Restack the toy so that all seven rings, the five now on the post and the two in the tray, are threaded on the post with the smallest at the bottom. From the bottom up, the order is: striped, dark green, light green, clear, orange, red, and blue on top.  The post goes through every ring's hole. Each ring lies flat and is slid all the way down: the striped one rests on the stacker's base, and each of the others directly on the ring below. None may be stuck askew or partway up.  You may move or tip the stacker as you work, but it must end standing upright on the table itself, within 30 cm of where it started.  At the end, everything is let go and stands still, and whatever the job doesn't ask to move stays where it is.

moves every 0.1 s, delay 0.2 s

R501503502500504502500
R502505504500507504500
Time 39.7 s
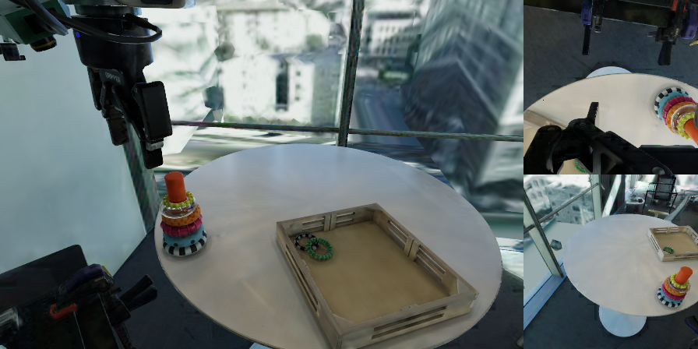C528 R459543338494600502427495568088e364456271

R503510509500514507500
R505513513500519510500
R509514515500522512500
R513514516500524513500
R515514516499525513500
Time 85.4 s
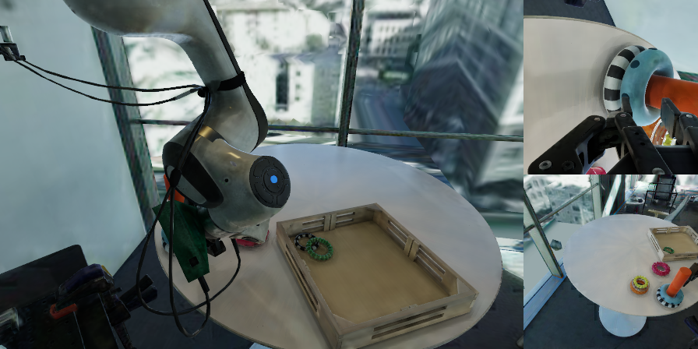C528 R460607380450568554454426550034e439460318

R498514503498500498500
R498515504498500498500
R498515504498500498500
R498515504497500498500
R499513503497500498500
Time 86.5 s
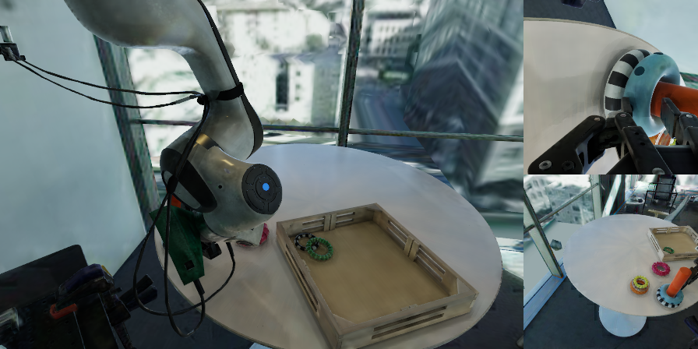C528 R458611382450568554454426550034e441462320

R501506501
R501503500
R502501499
R502500498
R502499498
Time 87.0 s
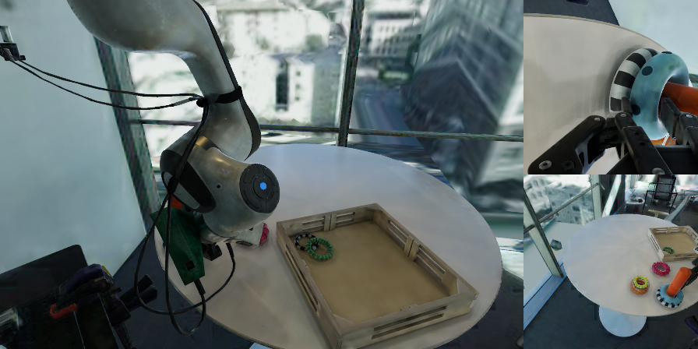C528 R458613383451569553453428551034e441463321

hold
hold
hold
R499499500
R498499500
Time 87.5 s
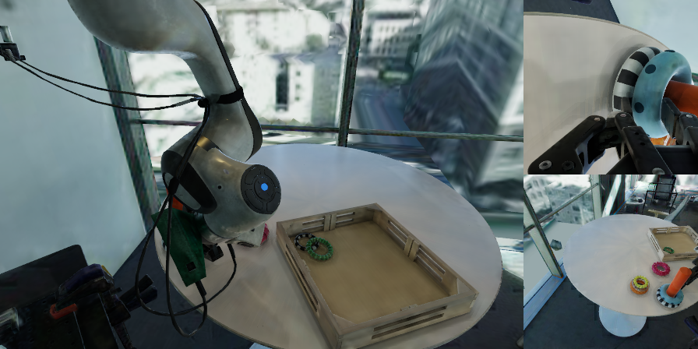C528 R458613382452570553453428551034e441463321

R499499500
R499498500
R499498500500500500479
R499498500500500500479
R499499500500500500483
R499500499500500500486
R499500499500500500486
R499500499500500500486
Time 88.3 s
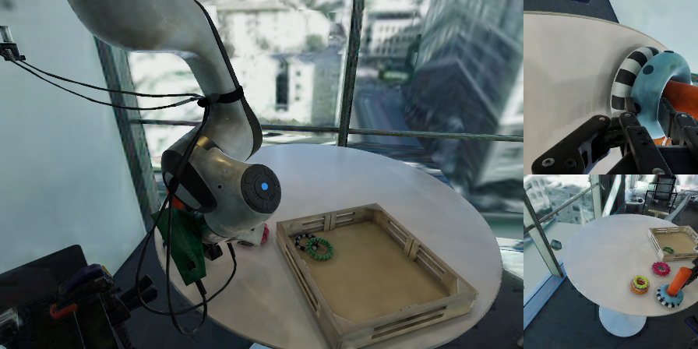C528 R458613382451569553453428551027e441462321

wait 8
R499491500
R499481501
R499469502
R499458502
R498446500
R497439497
R496434495
R495432494497500501490
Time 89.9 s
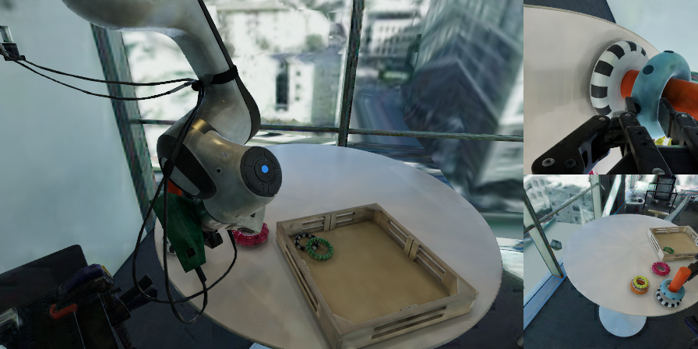C528 R459604384452568555453427549027e435458319

R495433494497500501490
R494435493496500501490
R495441493496501500490
R495446493496501500490
R496449494497501501490
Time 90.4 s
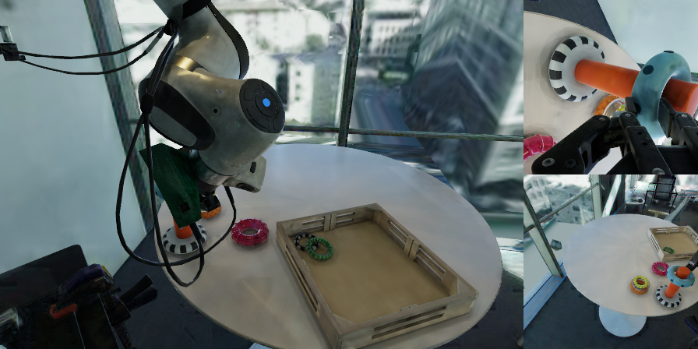C528 R459581384451568555453427549027e418449311

R497451494497500501490
R507460485496501501490
R518469477496502501490
R529482469496502501490
R536492465497503501490
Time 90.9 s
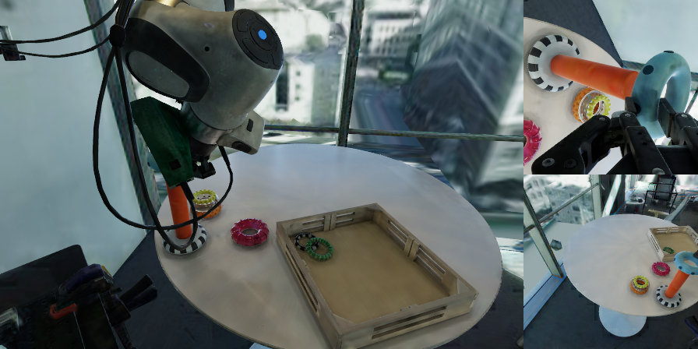C528 R459564383452568555452427549027e406445306

R536498467497503502490
R537503468497502502490
R539506468498501502490
R537508471
R535518474
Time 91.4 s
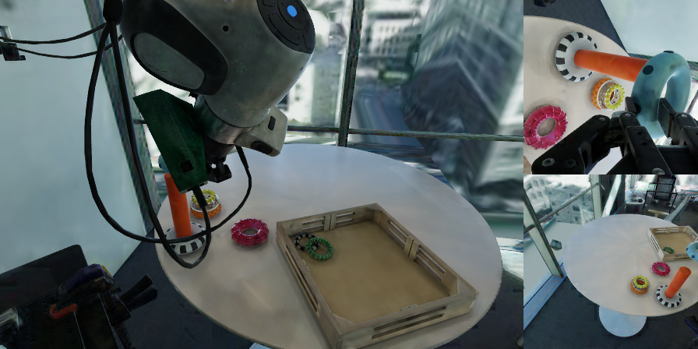C528 R469561372455569557454428552027e406445303

R532528476498499502490
R527531480498498502490
R521539486498498502490
R516546491498498501490
R513547495
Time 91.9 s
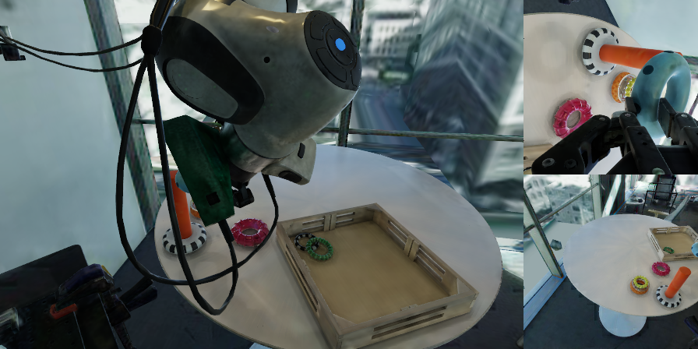C528 R478568364455569558456427553027e416447304

R512549498
R512550500
R512547502
R511549504
R511550505
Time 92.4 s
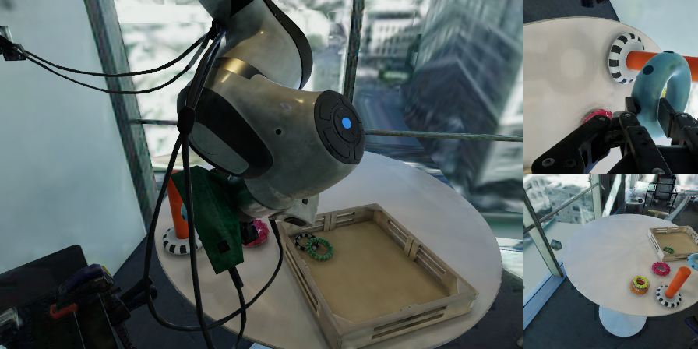C528 R479584361454569556456428553027e428452307

R511548506
R511549506
R511547506
R511543506
R510534506
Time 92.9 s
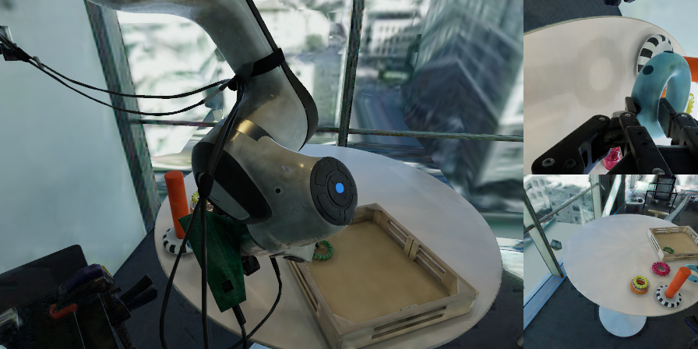C528 R479601360454569556456428553027e439458311

R510528506
R510524506
R510520506
R510518506
R509517506
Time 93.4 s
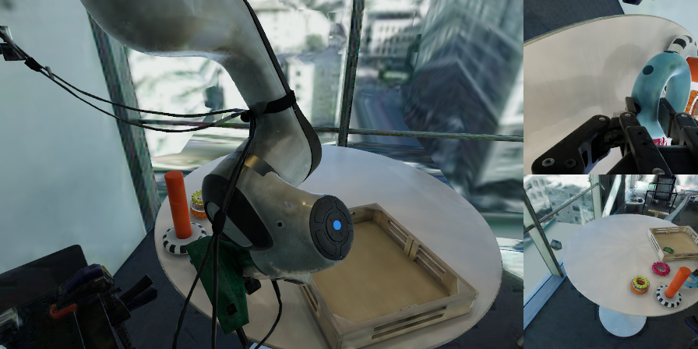C528 R479611360454569556456428553027e447464313

R509515506
R508515506
R508515505
R508515505
R508513505
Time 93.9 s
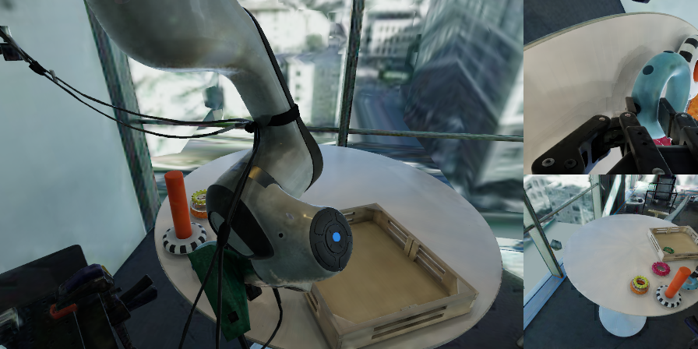C528 R480615361454569555456428553027e449467314

R508510506
R508507506
R509506506
R508505505
R507505504
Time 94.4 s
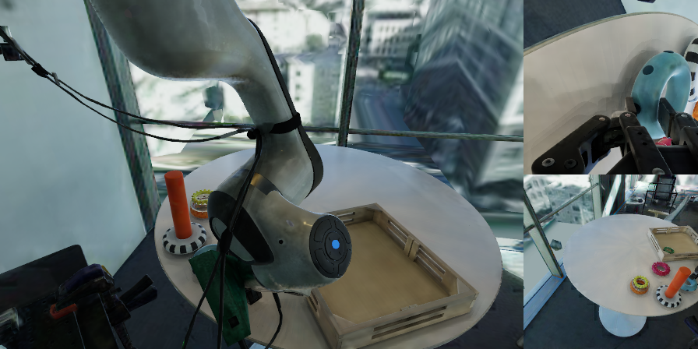C528 R480618361454569555456428553027e451469315

R505503502
R503502500
hold
hold
hold
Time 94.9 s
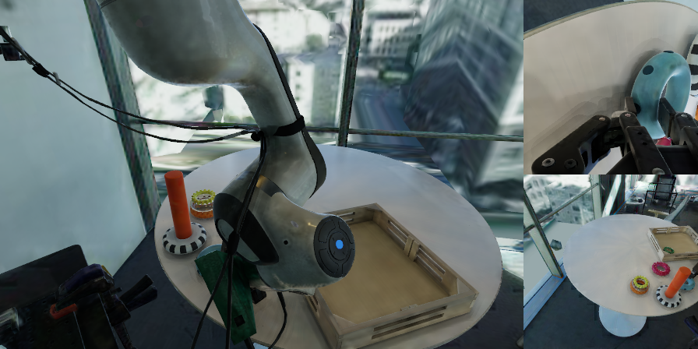C528 R482619362454569556455428553027e452470315

R499498500
R498499500
R498499500
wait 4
R499499500499500500514
R499499500499500500508
R499499500499500500508
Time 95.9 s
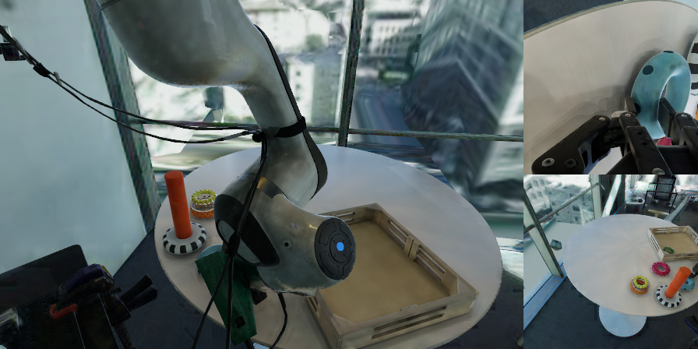C528 R482619362454569556456428553027e453470314

hold
R499501498
R499500498
R498500498
R498500498
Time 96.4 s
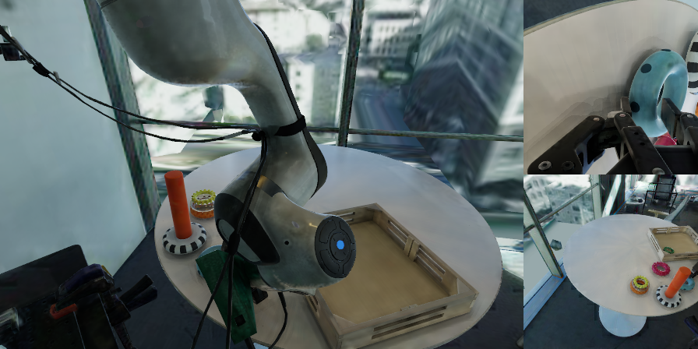C528 R482619362454569556456428553035e452470314

R498500499
R498500499
R498500499
R498500499
R499500499
R499499499
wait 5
R504494496
R508489492
R510483490
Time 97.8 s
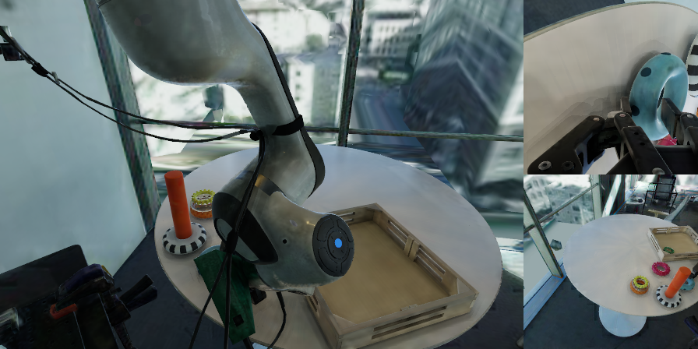C528 R481619362454570555456428554035e452470314

R510477490
R511464491
R512453492502501502500
R518453498499506506500
R522457503495511510500
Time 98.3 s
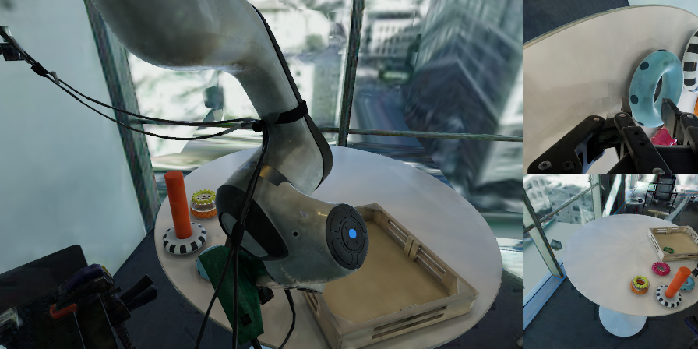C528 R485613358455571554455430555035e449467313

R528468509492514514500
R532479513491516515500
R533489515490516516500
R532496515490516517500
R532502515489516517540
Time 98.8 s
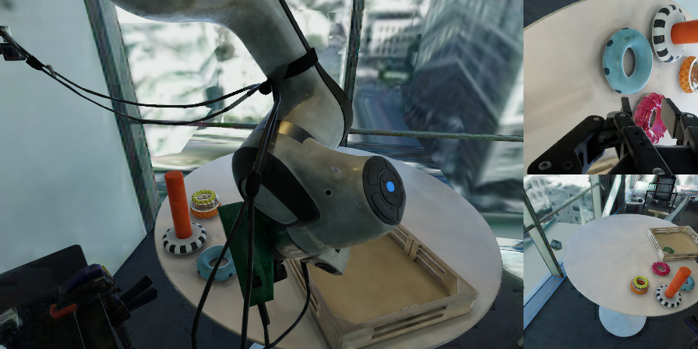C528 R494600359456571554473432567035e444462311

R533506514489516518540
R534508514489516518538
R536509515489516518528
R537509515489516517519
R537509515489516517509
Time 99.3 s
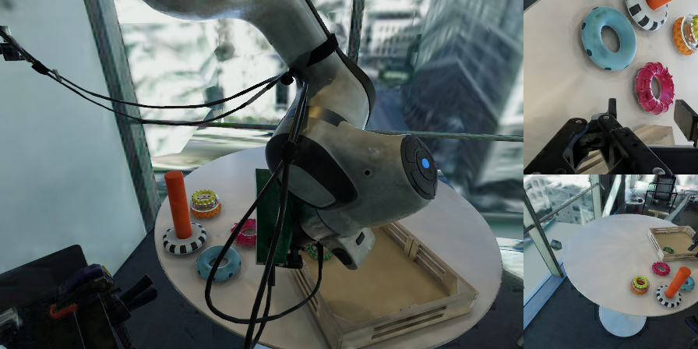C528 R503597363455572554502441580062e448466314

R537509515489516518500
R536509515490515518500
R536510514489515518500
R536511514489515518500
R534512513489516518500
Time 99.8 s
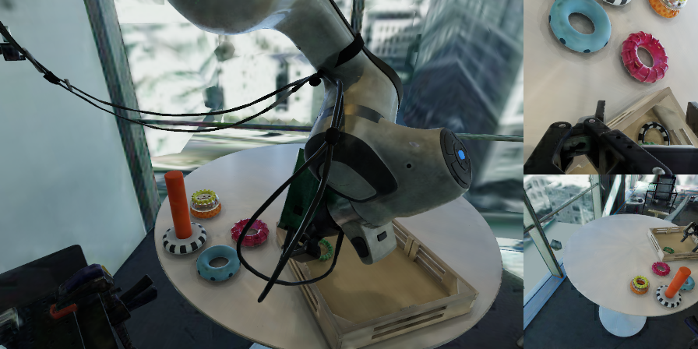C528 R515597368454571553531456584077e454473317

R533513513489516517500
R535516514489516517500
R537518516489516517500
R537522517490516518500
R535526517490515518500
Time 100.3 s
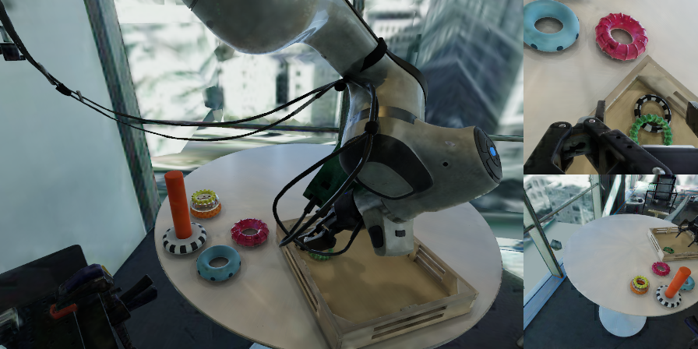C528 R526599372453571553556478580077e460482320

R526531516493512514500
R519533514496508511500
R512532513499505508500
R509525511500503506500
R506520510502501505500
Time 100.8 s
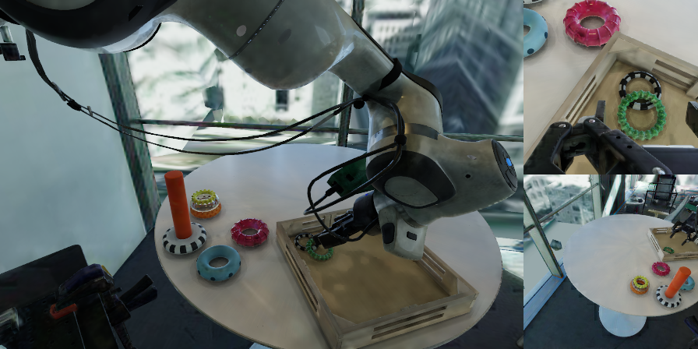C528 R534606376452571551571497570077e466494322

R504516509503501504500
R503515508503500503500
R502515508503500503500
R501515508503500503500
R501516508504501503500
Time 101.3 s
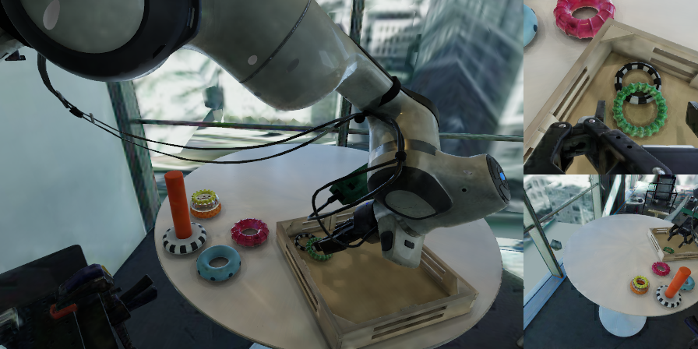C528 R535611378451571551572500569077e468500324

R502514508504501503500
R503512507504501502500
R503509507504501502500
R504508506504501502500
R504507506504501502500
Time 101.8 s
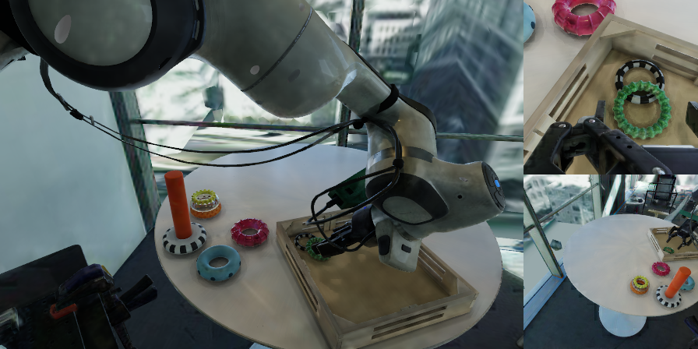C528 R535614378450571551572501569077e469502324

R504507506504501502500
R503507505503500502500
R502504503
R502501501
R502498500
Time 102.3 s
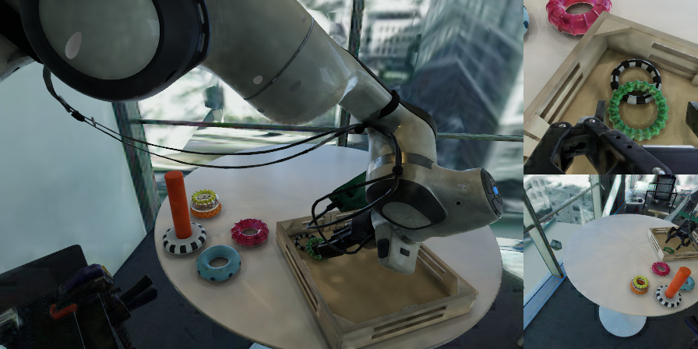C528 R535616380450569552573501569077e469504324

R501496500
R500496500
R498497501
R498499501
R497499500
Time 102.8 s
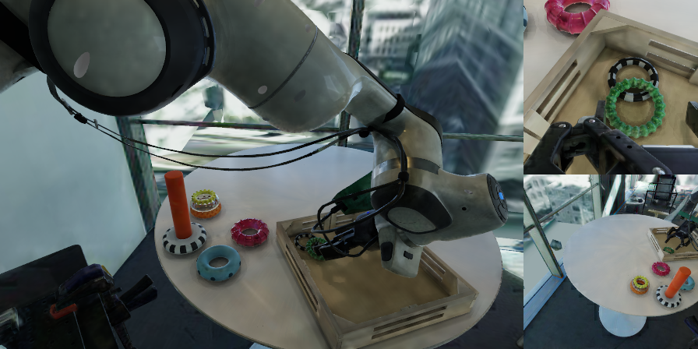C528 R536616380449568553572500569077e470506323

R498499499
R498500499
R498500498
R495503498
R492506498
R491509500
R491510501
R493510502
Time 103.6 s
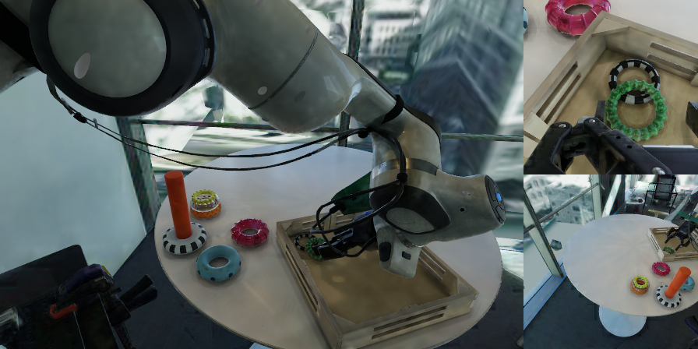C528 R535616380449567553572501569077e470506324

R495511503
R495511503
R496512504
R497511503500500497500
R498509502500500497500
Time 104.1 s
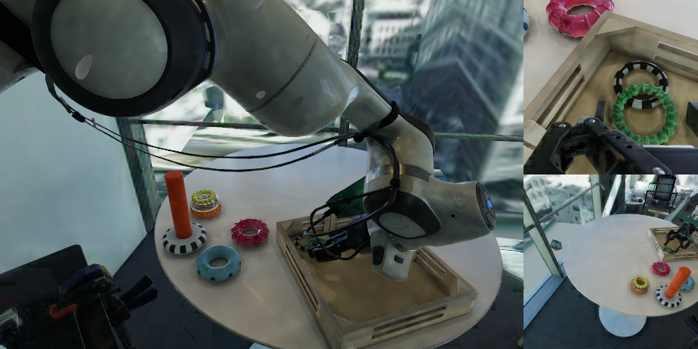C528 R533618381448567553573502569077e470506324

R499508501500500497500
R500506501500500497500
R500506501500499497500
R500505502500499497500
R500504502
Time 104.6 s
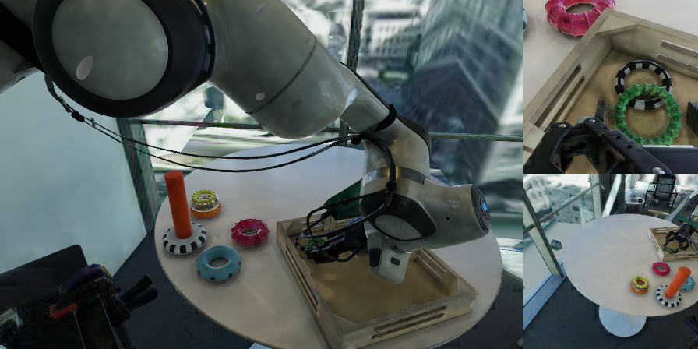C528 R532620381448567553573502569077e470506324

R500503501
hold
hold
R500499497
R500499498
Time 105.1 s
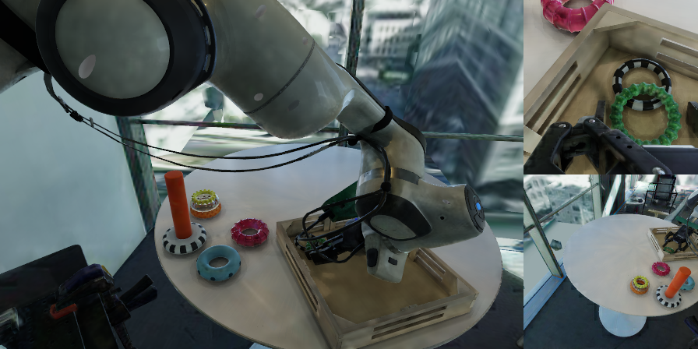C528 R532621382449568553572500569077e470506325

hold
hold
hold
hold
hold
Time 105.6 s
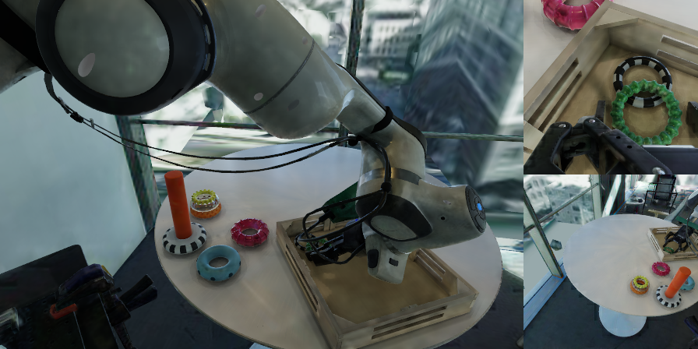C528 R532621381449568553572500569077e470506325

hold
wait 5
R500500500500500500472
R500500500500500500472
R500500500500500500476
R500500500500500500485
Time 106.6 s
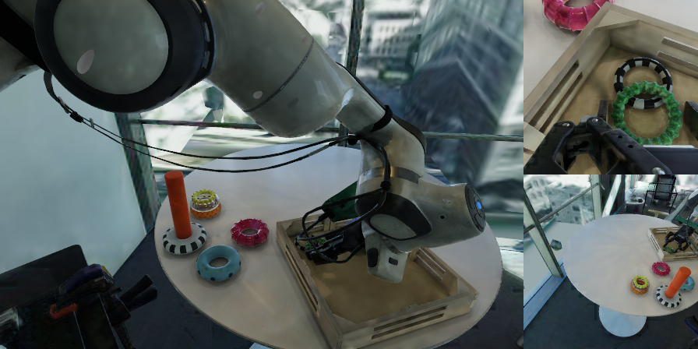C528 R532621381449568553572500569068e469506325

R500500500500500500485
R500500500500500500485
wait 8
R502494497
R504488495
R510489488
R514491484
R515495481
R512498486
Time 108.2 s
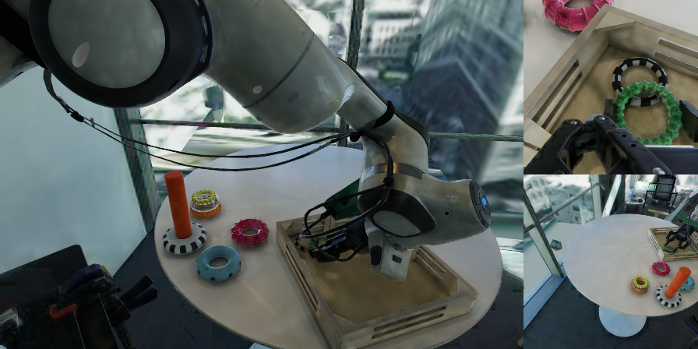C528 R534619380450569553573499569064e469505324

R512501487
R512504489
R512507490
R512509490
R510510492
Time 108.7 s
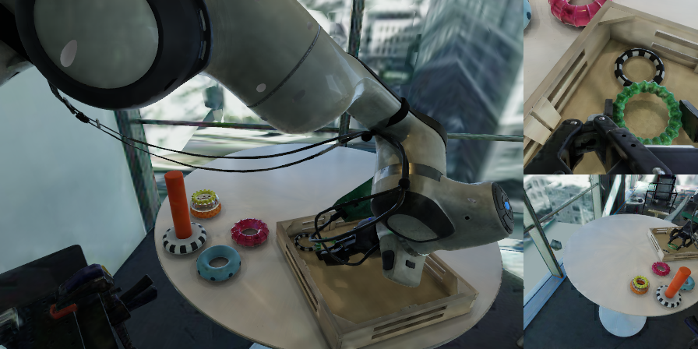C528 R537616376451568554574499568064e470505322

R508512493
R507514495
R506515496
R506514496
R506511496
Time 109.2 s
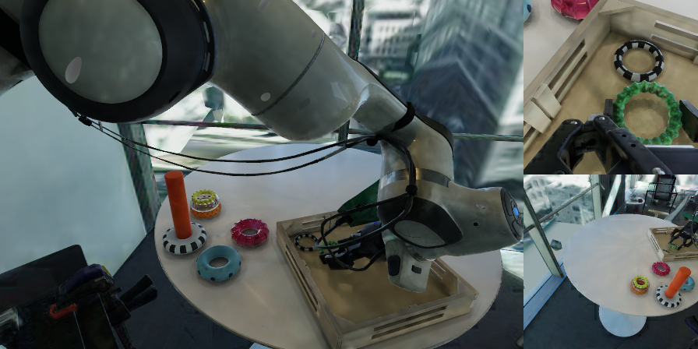C528 R538618374451568554574499568064e471507321

R506509496
R506507496
R505506496
R506505498
R508501501500500500514
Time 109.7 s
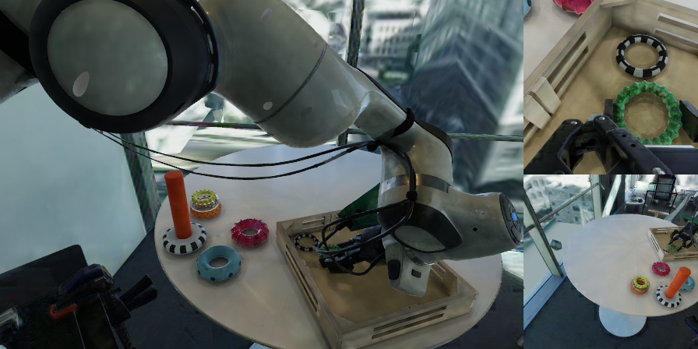C528 R538620373450568553573500569064e472509321

R508499502500500499513
R507499503500501499513
R504498504
R502497504
R501497502
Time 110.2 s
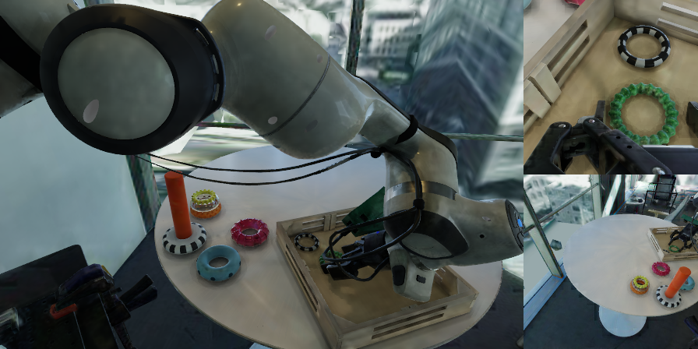C528 R539622372449568553572500569077e473513320

R500497501
hold
hold
hold
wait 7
R498500499
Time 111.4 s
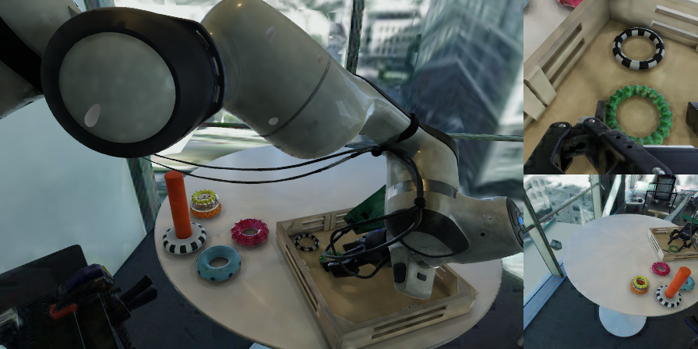C528 R540621373449568553572500569077e473513320

R498501499
hold
hold
hold
hold
